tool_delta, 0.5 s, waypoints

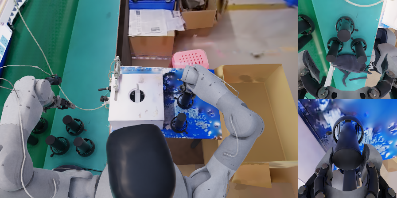R 210 1031 546, 6 98 16, 94 0 -35, 52. L -423 876 392, 1 99 16, 100 -1 0, 126. Camera 1181, -1 90 44, 100 1 0

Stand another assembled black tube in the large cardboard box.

R503508474499499501479 L500500500500500500500
